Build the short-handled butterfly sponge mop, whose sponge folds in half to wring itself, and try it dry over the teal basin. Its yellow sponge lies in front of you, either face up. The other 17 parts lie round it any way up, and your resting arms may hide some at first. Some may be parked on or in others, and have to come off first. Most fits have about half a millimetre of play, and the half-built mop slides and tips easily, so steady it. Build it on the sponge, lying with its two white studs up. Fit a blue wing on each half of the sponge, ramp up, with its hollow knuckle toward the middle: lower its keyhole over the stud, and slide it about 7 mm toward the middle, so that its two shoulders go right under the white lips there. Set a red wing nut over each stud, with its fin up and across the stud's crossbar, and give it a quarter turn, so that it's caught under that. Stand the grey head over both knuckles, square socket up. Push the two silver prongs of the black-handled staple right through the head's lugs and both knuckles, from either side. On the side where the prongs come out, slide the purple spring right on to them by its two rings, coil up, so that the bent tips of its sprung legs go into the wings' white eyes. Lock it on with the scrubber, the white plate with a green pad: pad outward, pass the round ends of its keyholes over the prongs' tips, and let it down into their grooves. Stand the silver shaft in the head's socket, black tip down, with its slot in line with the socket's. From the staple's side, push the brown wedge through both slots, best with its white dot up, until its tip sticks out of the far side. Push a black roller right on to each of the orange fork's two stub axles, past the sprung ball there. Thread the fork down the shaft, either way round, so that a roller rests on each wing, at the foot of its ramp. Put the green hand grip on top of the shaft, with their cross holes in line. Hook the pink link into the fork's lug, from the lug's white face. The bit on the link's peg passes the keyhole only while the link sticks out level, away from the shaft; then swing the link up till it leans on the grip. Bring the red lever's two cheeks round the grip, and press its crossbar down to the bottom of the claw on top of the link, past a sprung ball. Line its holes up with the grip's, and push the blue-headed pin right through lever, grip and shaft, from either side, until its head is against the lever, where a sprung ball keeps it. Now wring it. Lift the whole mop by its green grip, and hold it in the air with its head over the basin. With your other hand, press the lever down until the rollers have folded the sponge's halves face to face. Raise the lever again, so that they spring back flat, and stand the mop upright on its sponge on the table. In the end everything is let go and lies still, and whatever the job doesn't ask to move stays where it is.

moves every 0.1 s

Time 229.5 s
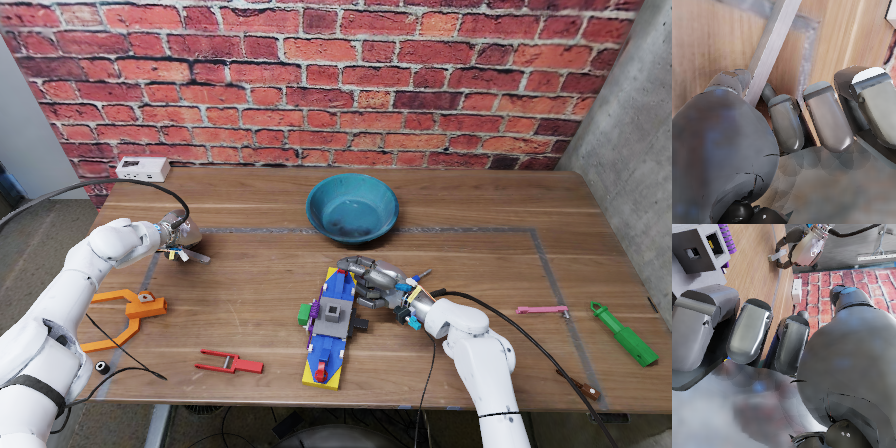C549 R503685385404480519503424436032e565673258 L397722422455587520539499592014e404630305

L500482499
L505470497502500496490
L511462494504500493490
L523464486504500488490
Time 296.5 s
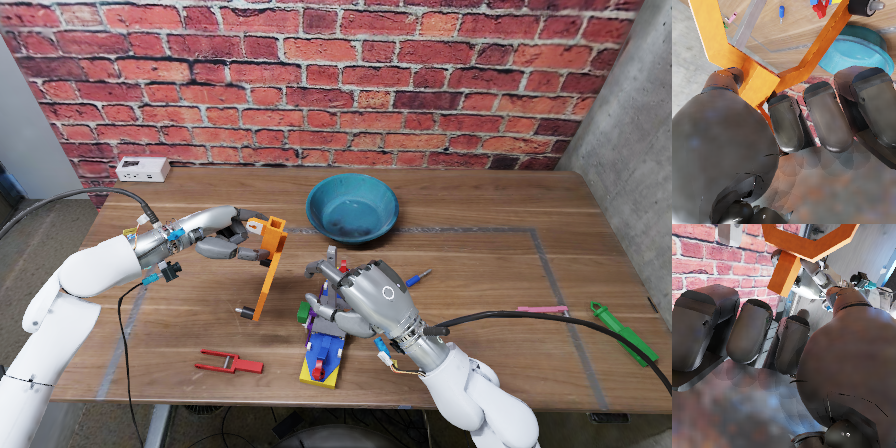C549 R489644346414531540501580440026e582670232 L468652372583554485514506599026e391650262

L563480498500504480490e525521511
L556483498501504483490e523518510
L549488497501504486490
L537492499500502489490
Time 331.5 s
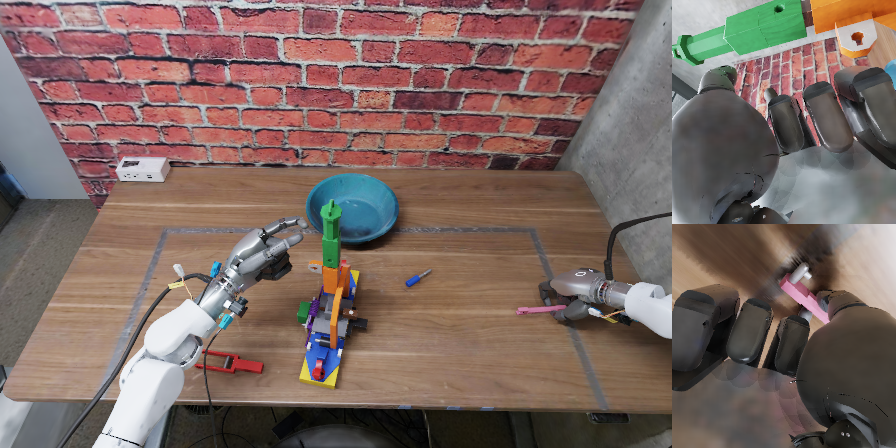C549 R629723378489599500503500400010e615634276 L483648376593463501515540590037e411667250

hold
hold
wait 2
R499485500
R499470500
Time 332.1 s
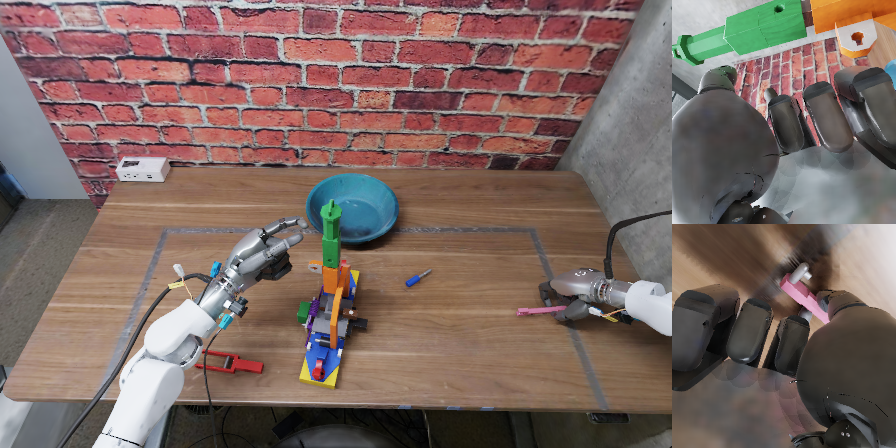C549 R628720378489599498504499400010e616634273 L483648376593463501515540590037e411667250

R492465499504508502493
R485472495506515505493
R467483485505518506493
R458484486504521506493
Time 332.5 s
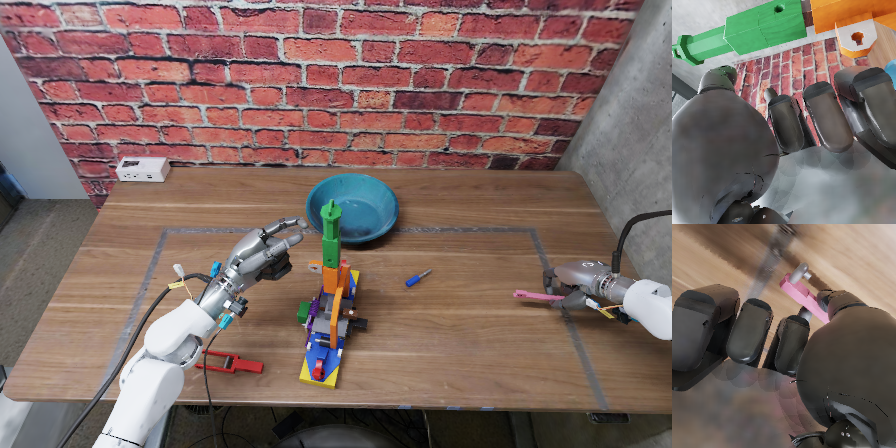C549 R621708378484598509480506402010e620636254 L483648376593463501515540590037e411667250

R444478487504520506493
R438476488505518505493
R432476484506511501493e492515475
R429477481506506498493e493511484
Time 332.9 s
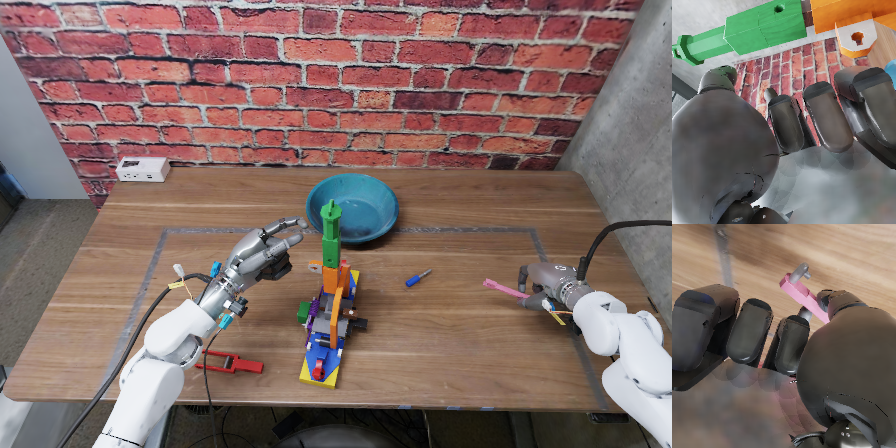C549 R599699374485597521457512410010e617643241 L483648376593463501515540590037e411667250

R429483475507498494493
R429487471509493492493
R435492467510489490493
R437494466511486488493
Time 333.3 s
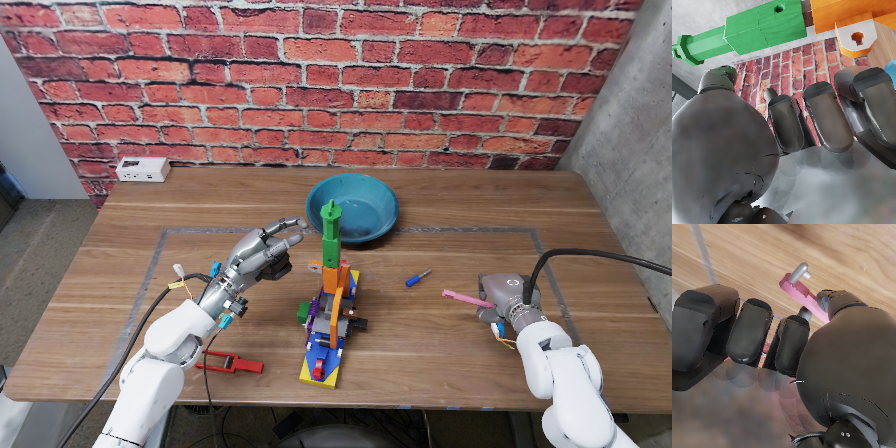C549 R574693364496594533469531410010e616645236 L483648376593463501515540590037e411667250

R442497466512484486493
R443498465513483486493
R446499466514482486493
R447499467514481485493
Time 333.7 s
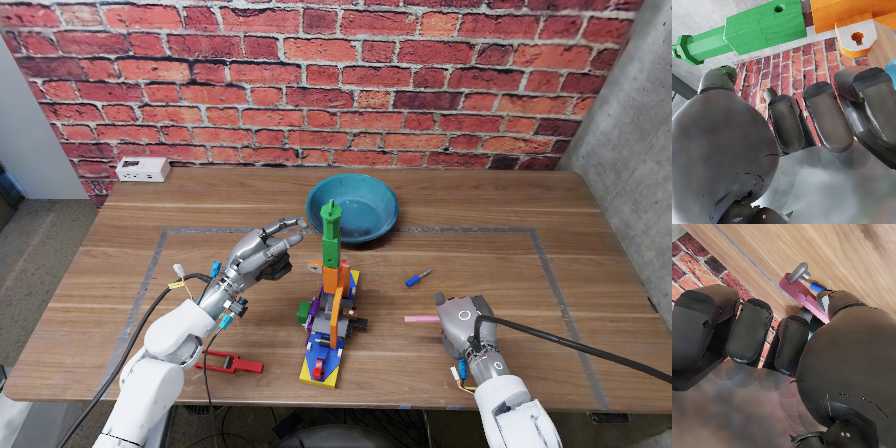C549 R552690353506585553499553415010e616644231 L483648376593463501515540590037e411667250

R449499469515480485493
R450498471516479485493
R452498475517479485493 L491507505496500498494
R452497478517480486493 L482514510492501496494
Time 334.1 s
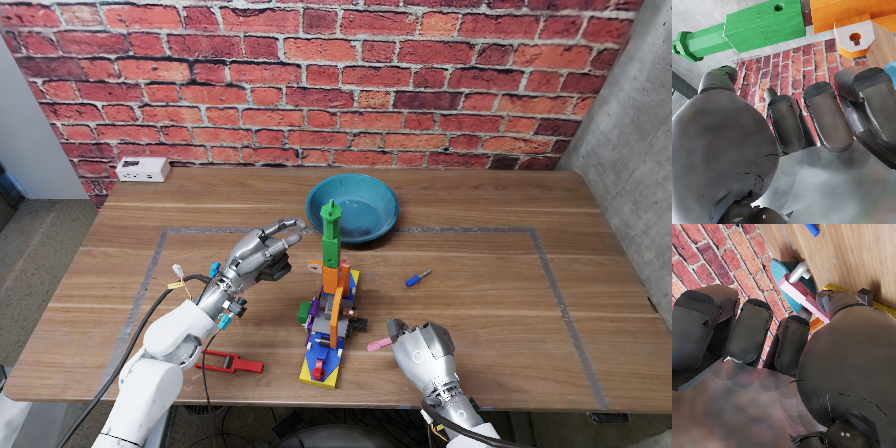C549 R531687344505567574535568436010e614645228 L482649376592460502517543589035e411667250

R452494484518480487493 L470525515487500494500
R451490489519479487493 L463529517483500493500
R451486496519480488493 L460535514480501491500
R450483501519481489493 L460536510479501490500
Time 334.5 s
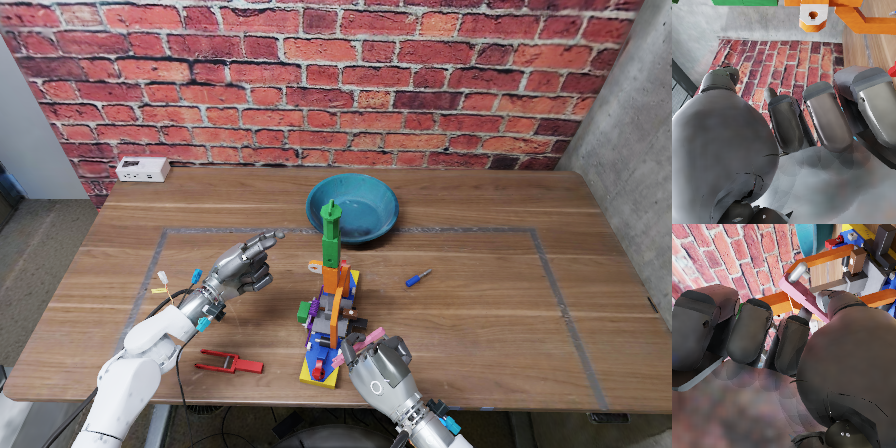C549 R511683340491546588563571469010e612650232 L468661382587451512525562575034e408665251

R449479508519483490493 L462537502477502488500
R448477514519484490493 L464535496476502487500
R448473521518485492493 L469533485475503485500
R448471526518486493493 L473530476474504482500
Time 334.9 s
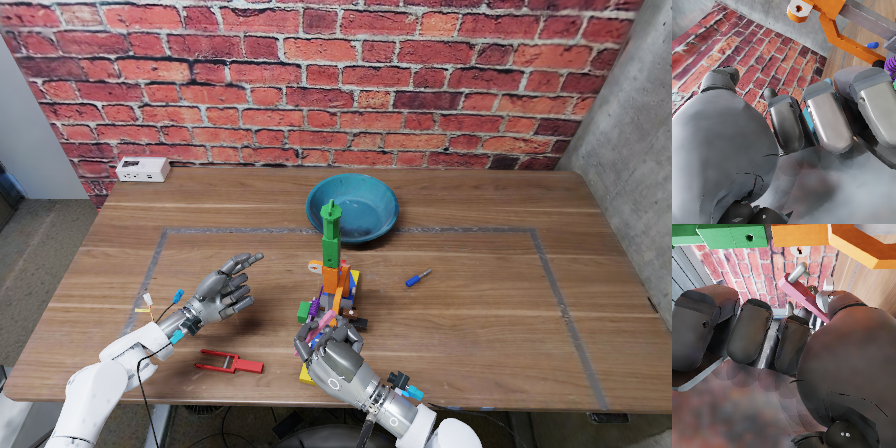C549 R489675345475526593576565502010e605657243 L456673379576440526543576548034e404663249

R449470531517489493493 L481522467476504481500
R449470534515491494493 L486516462478504482500
R454472533513492496493 L494508461482504484500
R460476530511494496493 L498503464486504487500
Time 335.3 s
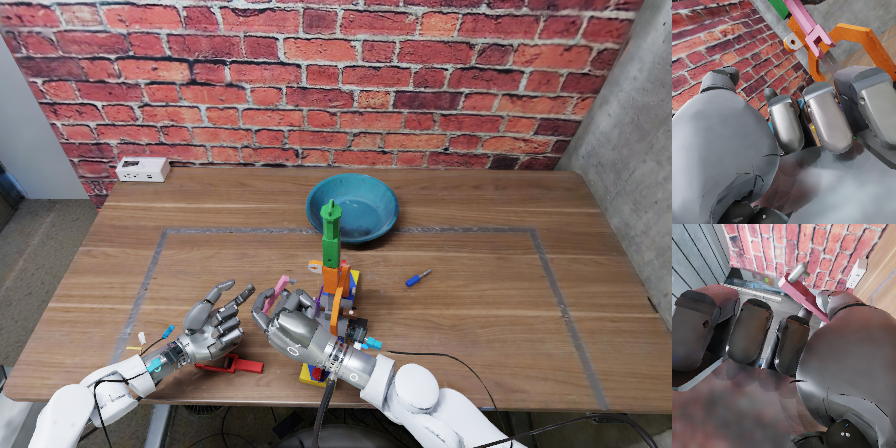C549 R472666356466512593579557522010e595663258 L452678366563434540562574525034e401661241

R471484524507496497493 L502499471491503490500
R477487518505497498493 L503499478494501493500
R489493510503499499493 L502499488497500496500
R497497505 L504500493
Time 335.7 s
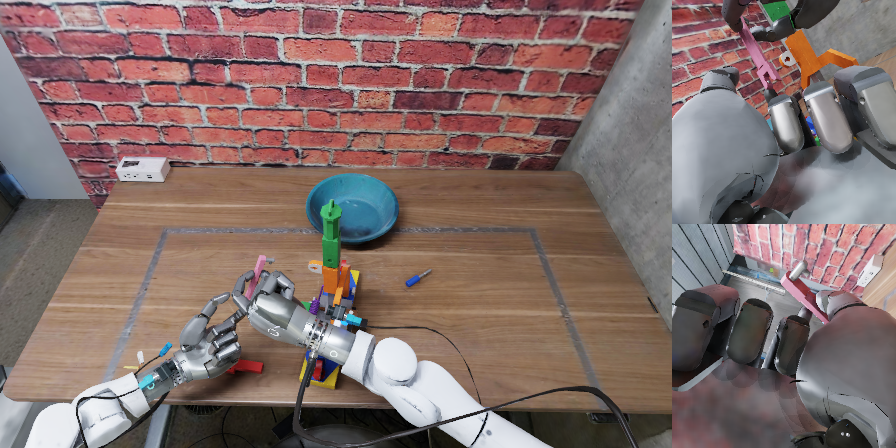C549 R463661363462507592580552529010e588664268 L451677358557431545570569518034e401660235

R501499502 L504501496
R501498502 L504500497
R501498502 L504500497
R501498502 L504500497
R501498502 L503500497
R501498502 L503500497
R501498502 L503500498
R501499502 L503500498
R501499501 L503500498
L503500498
L503500498
L502500498
L502500499
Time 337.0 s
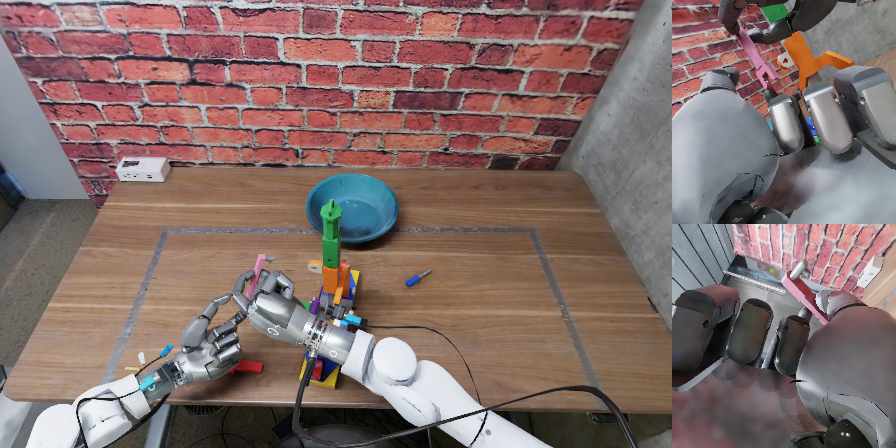C549 R463661363462506592580552529010e588664268 L452677358557431545570569517034e401661234

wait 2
L501500499500501500513
L501500499500501500513
L501501500500500500507
L498501502
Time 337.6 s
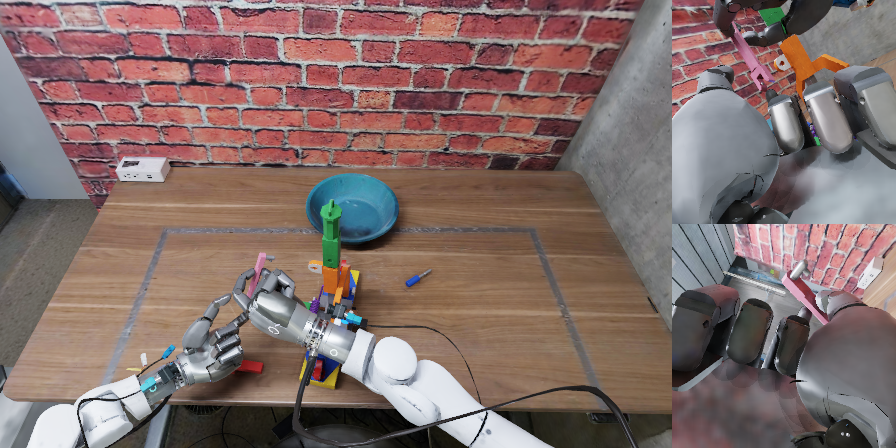C549 R463661364463506593580552529010e588664268 L453677357557431544571569516043e401661234

L497500503
L497500502
L497500502
L496500502
L496500503
L496500503
L496500503
L496500503
L496500503
L497500502
L498500502
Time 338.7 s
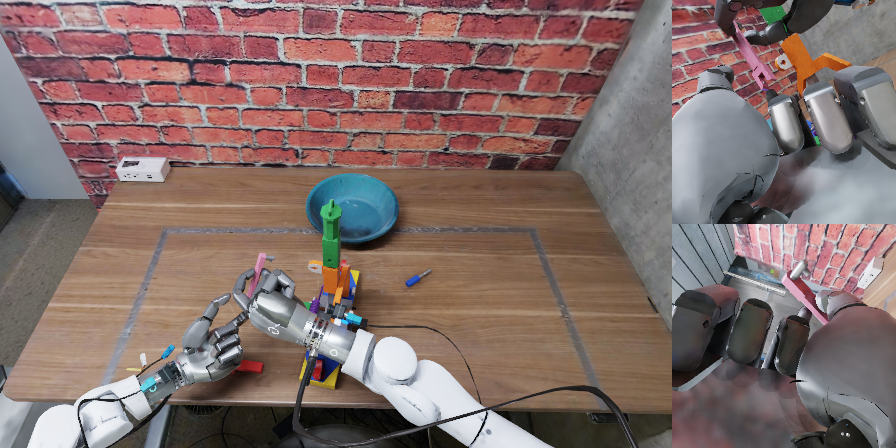C549 R463661364463506593580552529010e588664268 L453677357557431545571569516043e401661234

hold
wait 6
L505495500495500496500
L510491501489499493500
L515487500488499491500
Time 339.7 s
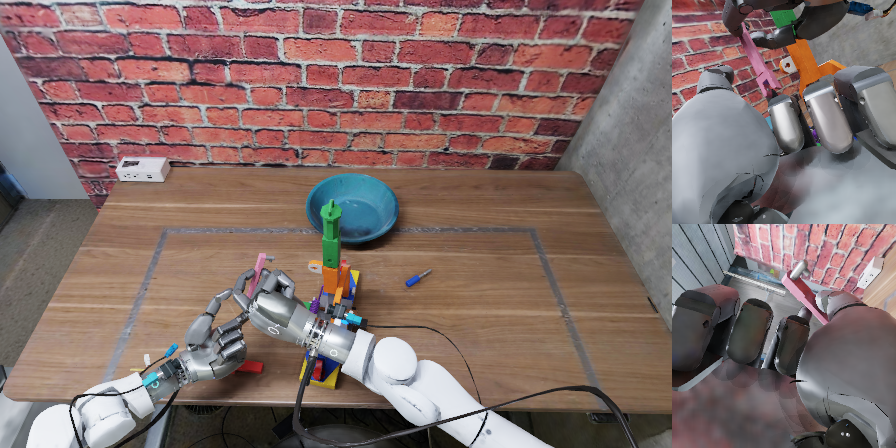C549 R463661364463506593580552529010e588664268 L455674359552432553575565511043e403661233

L516488498488499491500
L514489501492499494500e499498493
L512491504495500497500e496497498
L510494504
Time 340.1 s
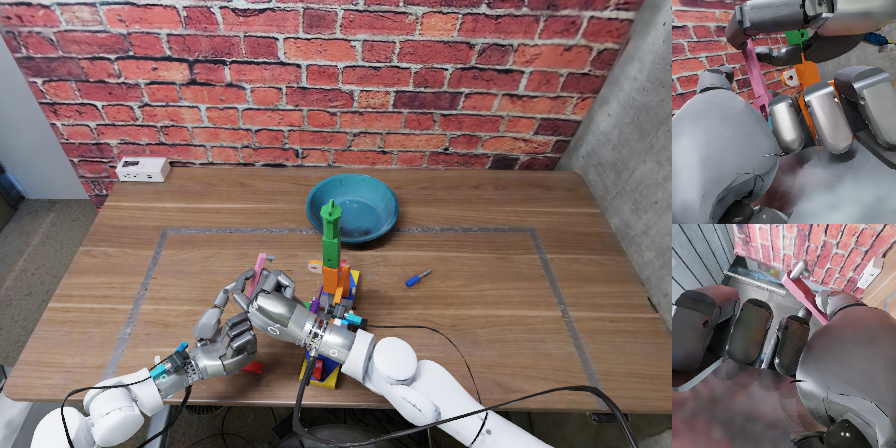C549 R463661364463506593580552529010e588664268 L459670360546435561580560505043e403662232

L508494503
L505493503
L504495502
L503497501
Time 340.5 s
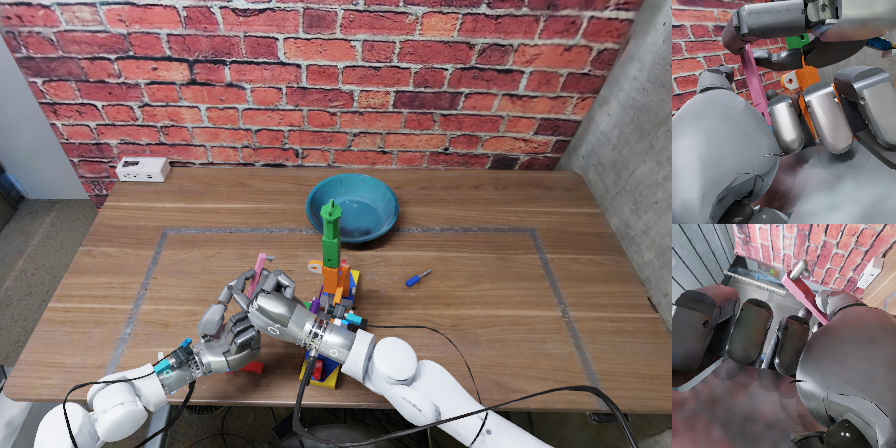C549 R463661364463506593580552529010e588664268 L460669361546435561579560505043e403662232

L502498500
L501498500501500500460
L501498500501500500460
L501498500500500500483
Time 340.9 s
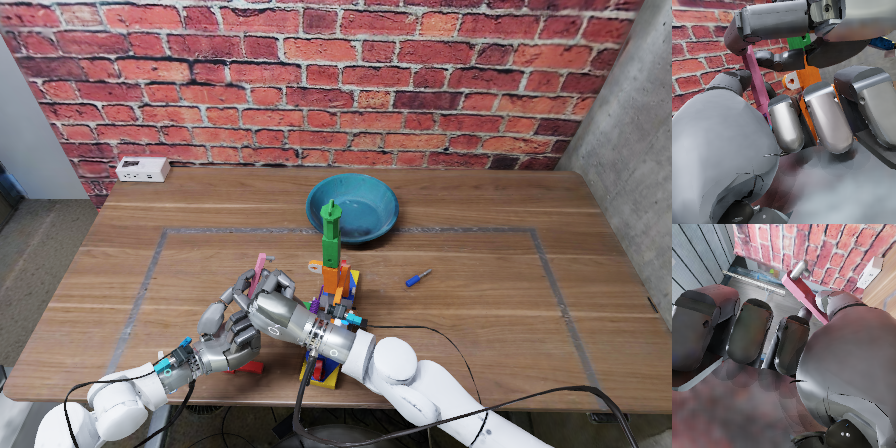C549 R463661364463506593580552529010e588664268 L460669361546435561579561505012e403662232

L502498499500501500491
L502498499500501500491
L502499498500501500491
L502499498
L502499498
L502499498
L502499499
L502499499
L502499499
L502499499
L502499499
L502499499
L502499499
R500500500500500500518 L502499499
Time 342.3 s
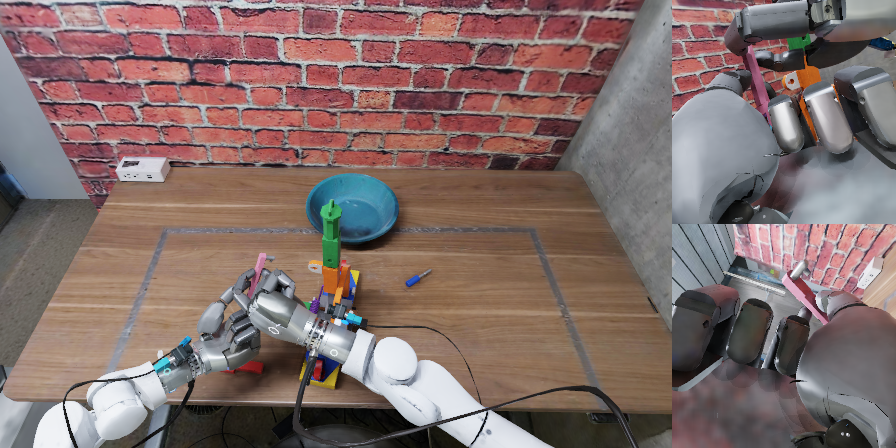C549 R463661364463506593580552529010e588664268 L460669361546435561579561505012e403662233

R500500500500500500518 L502499499
R500500500500500500513 L502499499
hold
L498500501
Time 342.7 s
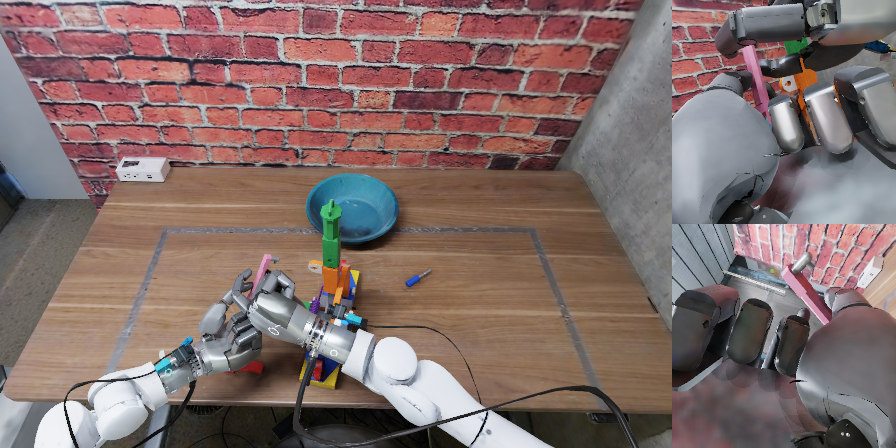C549 R463661364462506592580552529023e588664267 L461668361547435560579561504010e403662233

L498500501
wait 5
R506499487
R512498473
R526500464494499505524
R537501463488498510524
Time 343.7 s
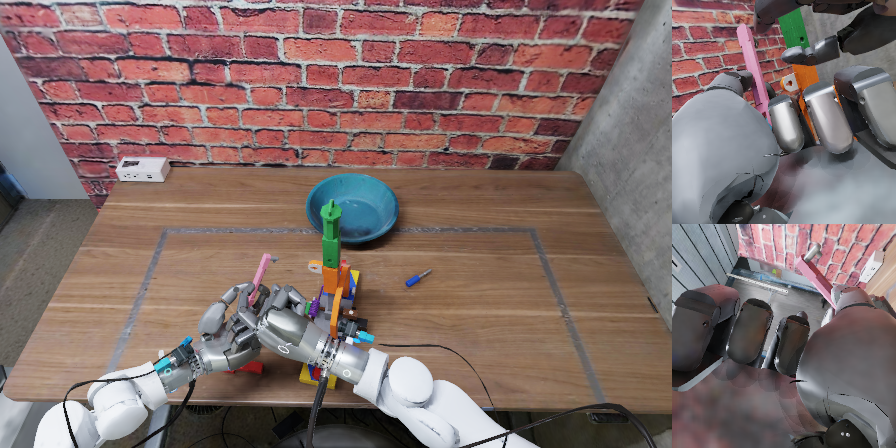C549 R470660353461509592577558527040e595662260 L461668361546435560579561504010e403662233

R544503472481498515512
R545504479476497518500
R545503486474497520500
R543503488473497521500
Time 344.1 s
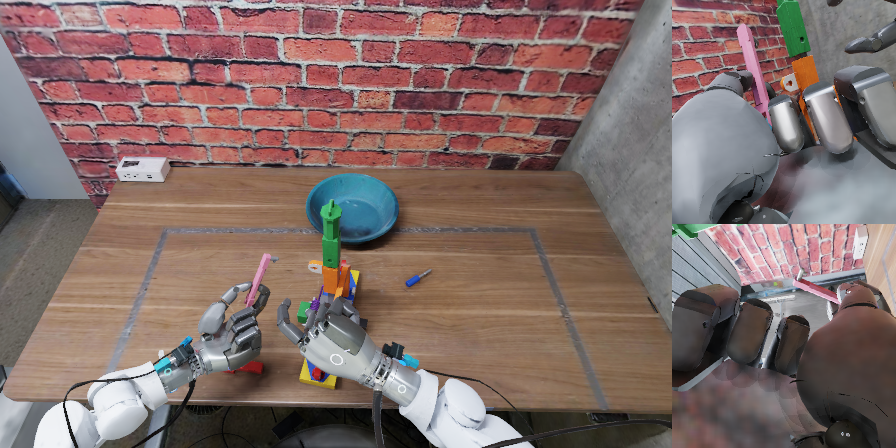C549 R487660344452526583556583506046e608654249 L461668361546435560579561504010e404662233

R540503492472497522500 L501501501506499504492
R538503494472496523500 L503501502511498508492
R535503498471496524500 L504498504518496511492
R532503501470496524500 L506496506523495515492
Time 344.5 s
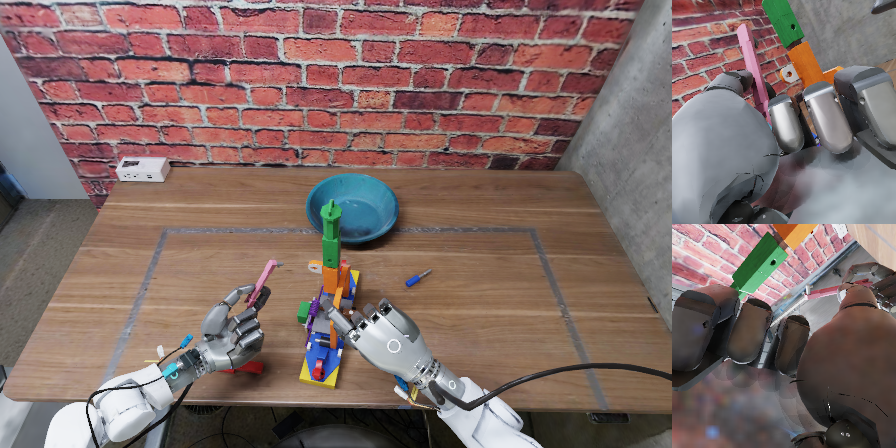C549 R501661342435537566523593471046e616645244 L462671362555432549569570520010e406664232

R528502505469496524500 L507496507527494518492
R526502509469496525500 L510496507531494521492
R522502514469496525500 L511496506532495521492
R519502517469496525500 L512498506532495521492
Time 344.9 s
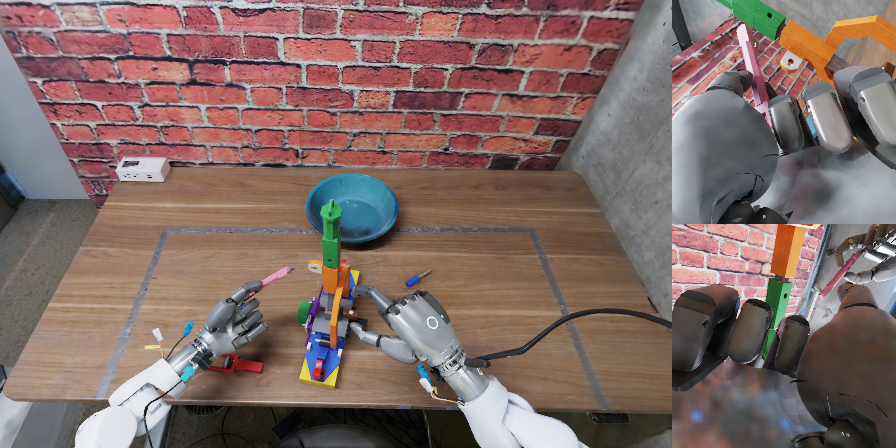C549 R510662345417534544494573432046e619641244 L464670364573436524543570557010e411666234

R514500522470496525500 L511501507532494522492
R511499527470497525500 L511501508532494522492
R506498530471497525500 L510500508531494522492
R502499531471496524500 L509500509530494522492
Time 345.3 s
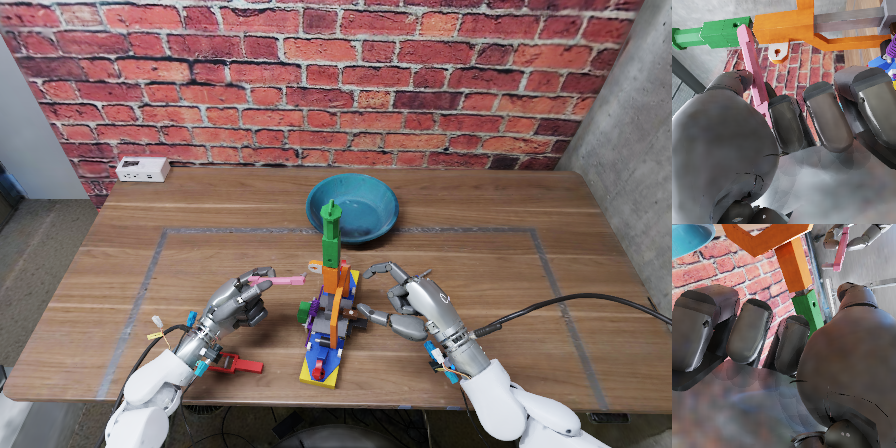C549 R513663355405517528478532408046e616645247 L468671366590457505517545588010e416669240

R497499531476497521500 L508500508527495518492
R494497530481498517500 L507500508523495515492
R492498523487498512500 L505500507517496512492
R492498520491499508500 L504499506513497509492
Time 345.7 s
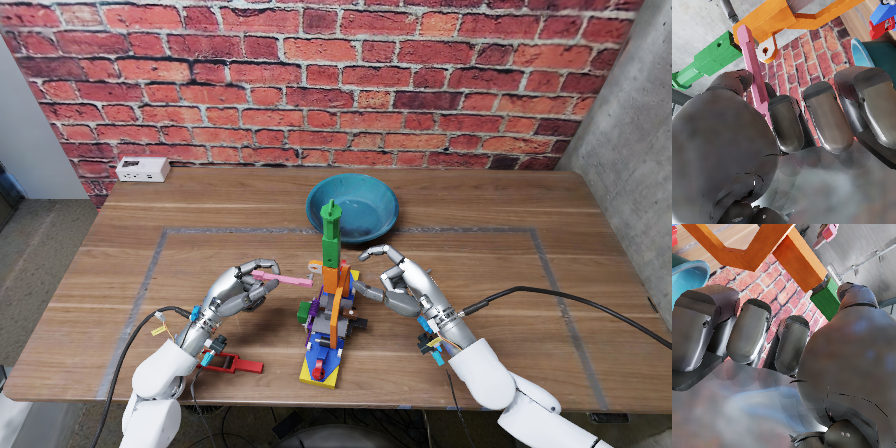C549 R511662365403501522478503403046e611650252 L470672368597475501504519598010e420671248

R496499512495500504500 L502499505507499505492
R499498505 L501499503
R501499502
hold
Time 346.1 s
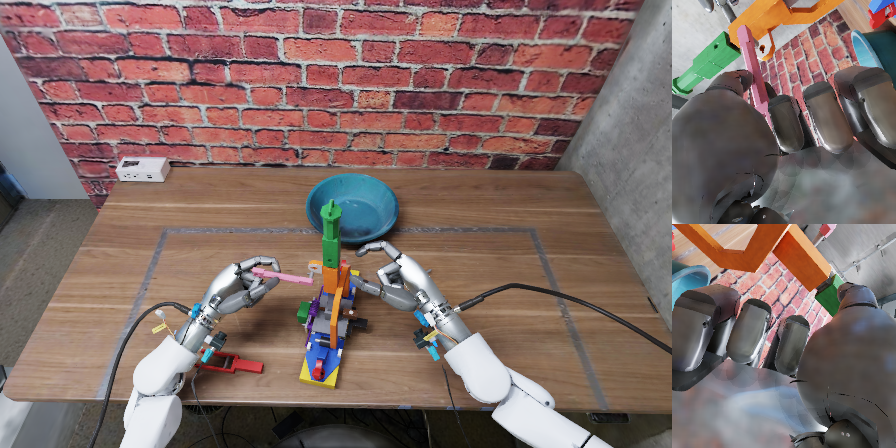C549 R510662367403500522478499403046e610652253 L470671369597478500503515599010e420671251

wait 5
R493505502
R486510504
R482512503
R483511503
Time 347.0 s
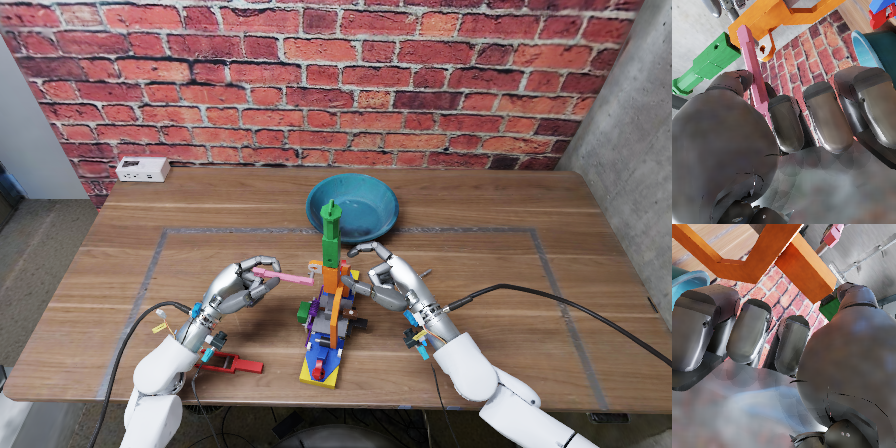C549 R506665368403500522478500403046e606655254 L471671369597478500503515599010e420671251

R487508503501500500500
R489505502
R491502502
R491501502
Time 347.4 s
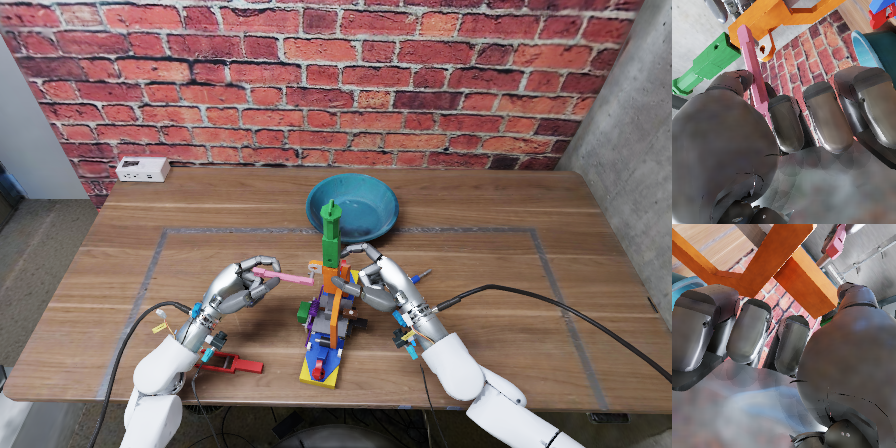C549 R501667370403499522478500403046e603658256 L471671369597478500503515599010e420671251

R493501502
R493500501
R492500501
R494500500
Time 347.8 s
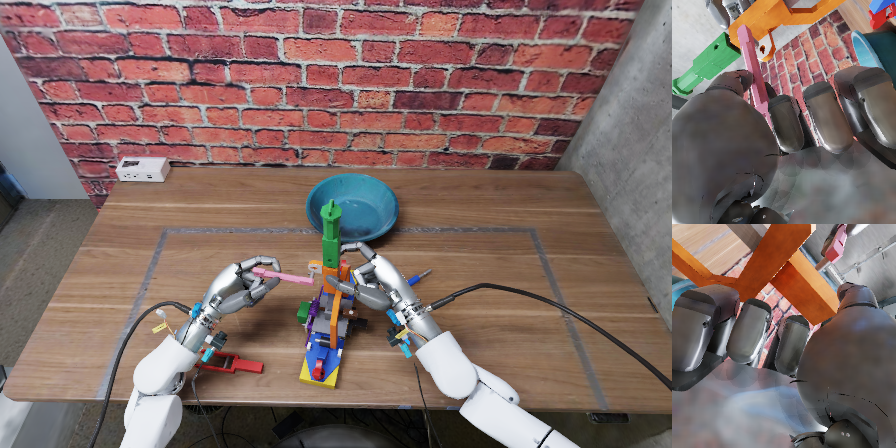C549 R499667370403500522478500403046e601659257 L471671369597478500503515599010e420671251

R496500500
R497501501
R498500500
hold
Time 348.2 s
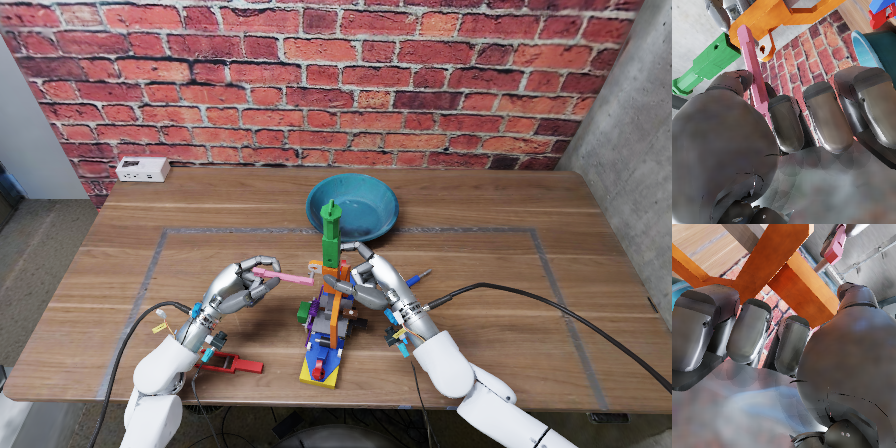C549 R498667371403499522478500403046e600660257 L471671369597478500503515599010e420671251

R499500499500500500460
R499500499500500500460
R500501500500500500478
R500501500500500500478
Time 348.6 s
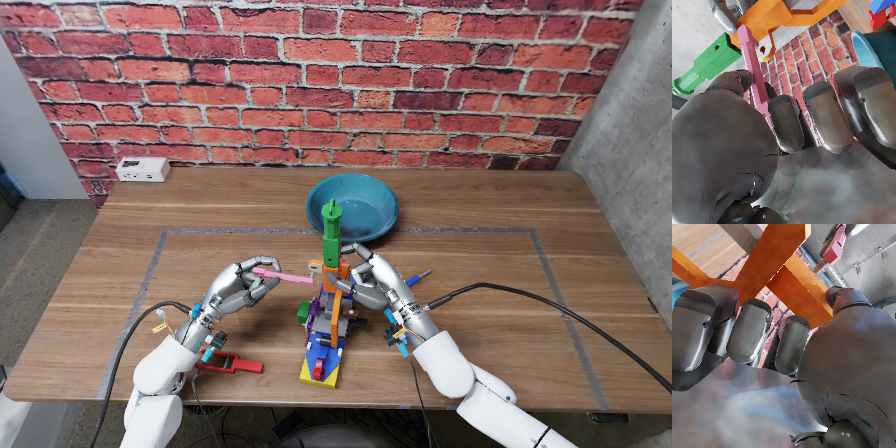C549 R498667371403499522478500403026e600660257 L471671369597478500503515599010e420671251

R500500500500500500478
R499500500
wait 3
L501500502499499500492
L501500503498499500492
L501500502
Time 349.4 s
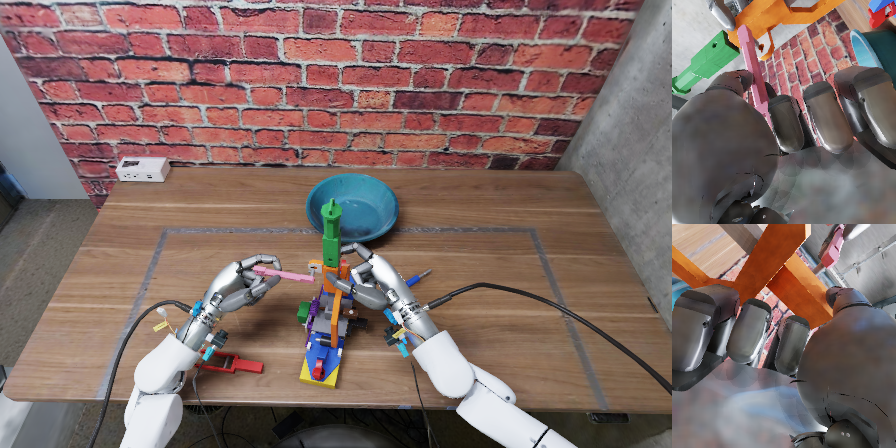C549 R498667371403499522478500403026e600660257 L471671370597478501503516599010e420671251

L500501501
L500501502
L500501503
L500500503
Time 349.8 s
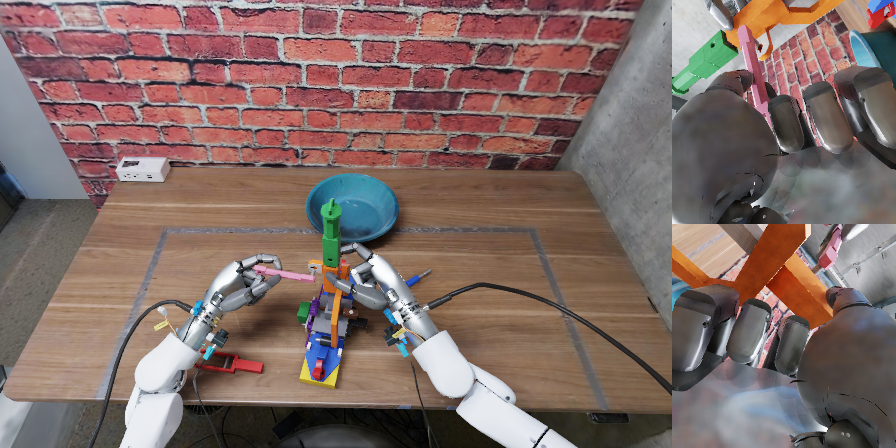C549 R498667371403499522478500403026e600660257 L471671371598478501503517599010e420671251

L500500503
L501500503
L501500503
L500500502
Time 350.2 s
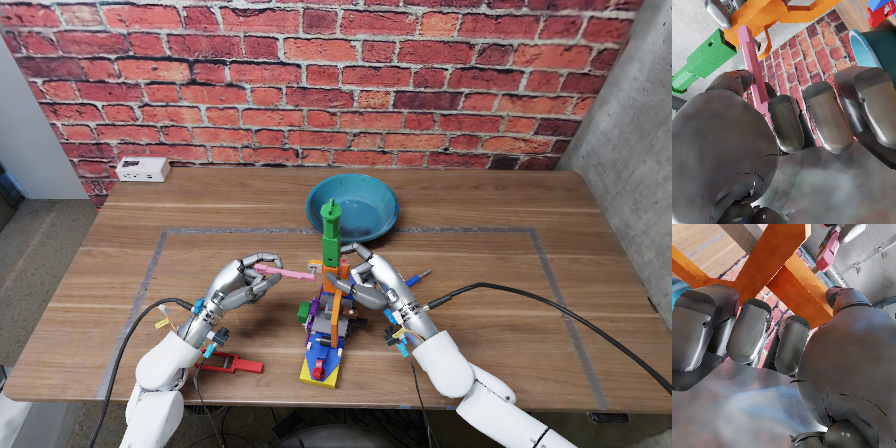C549 R498667371403499522478500403026e600660257 L471671372598478501503517599010e420671252

L500500502
L500500502
L500500503
L500500503
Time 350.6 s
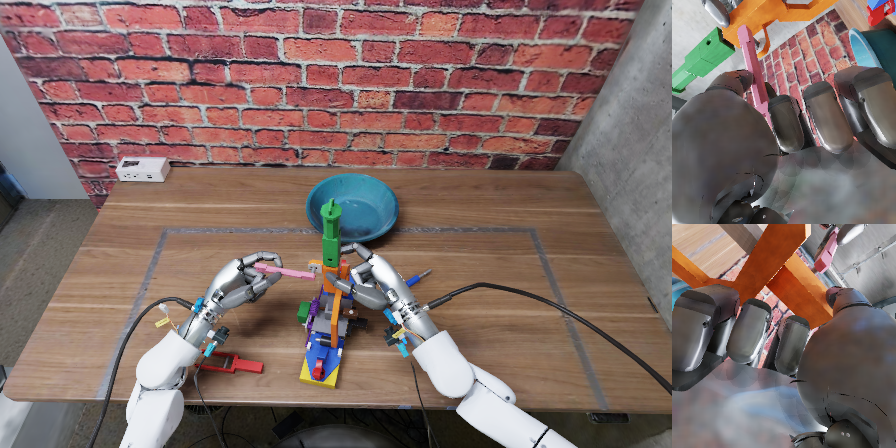C549 R498667371403499522478500403026e600660257 L471671372598478501503517599010e420671253

L501500503
L501500503
L501500504
L500500504
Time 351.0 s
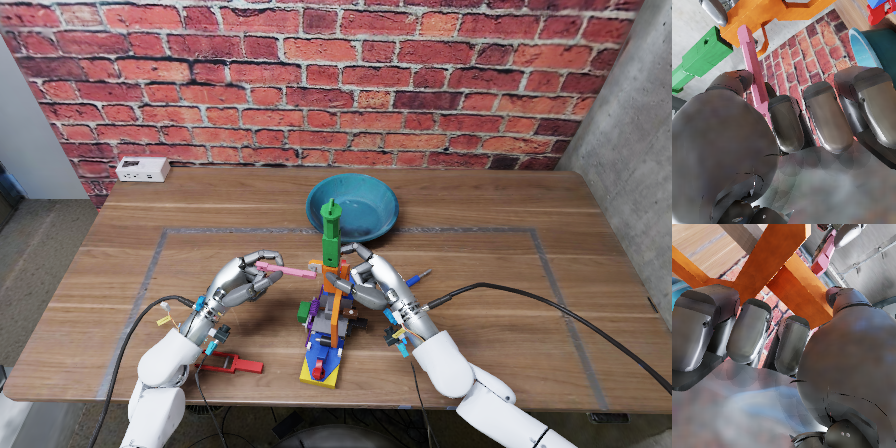C549 R498667371403499522478500403026e600660257 L472671373598478501503517599010e421671254

L500500505
L501500505
L501500504
L501500504
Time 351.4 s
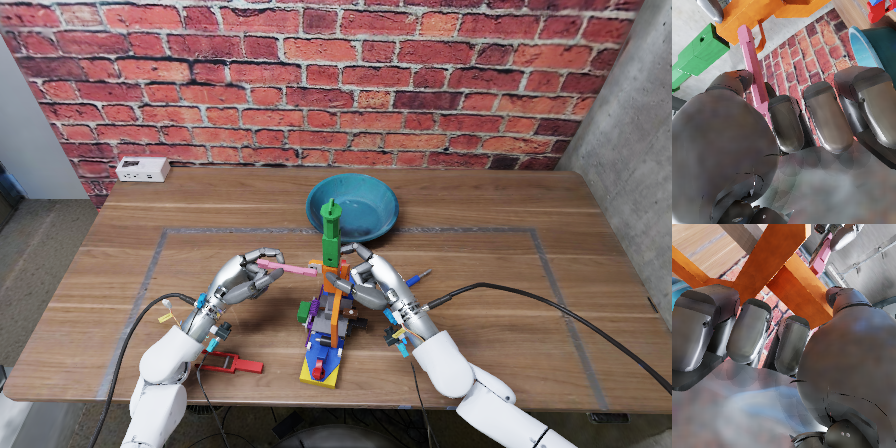C549 R498667371403499522478500403026e600660257 L472671375598478501503517599010e421671255

L501500504
L500500504
L500500504
L500500504
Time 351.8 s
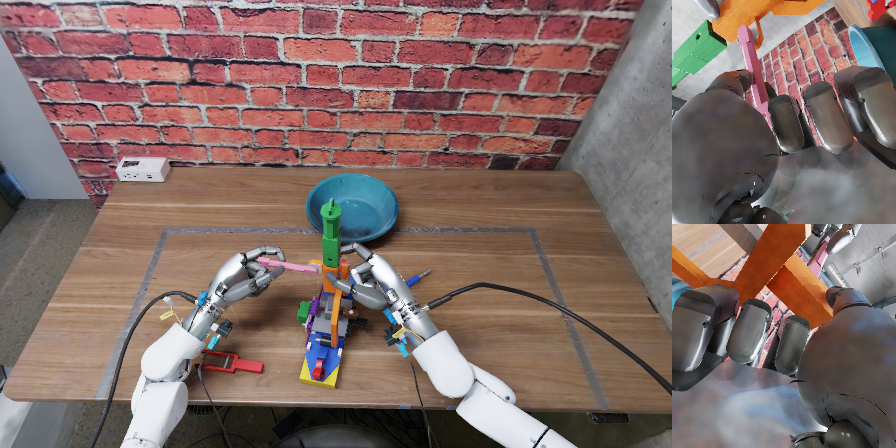C549 R498667371403499522478500403026e600660257 L472671376598478501503517599010e421671256

L500500503
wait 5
L500500500
hold
hold
hold
L499497500499500505492
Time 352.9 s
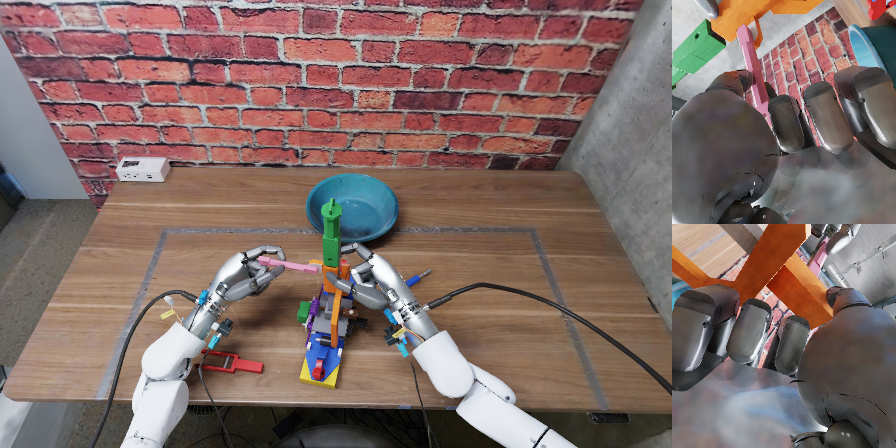C549 R498667371403499523477500403026e600660257 L472671376598478501503517599010e421671257

L499494500498500510492
L500489498501500517492
L501486498504500522492
L503483497506500528492
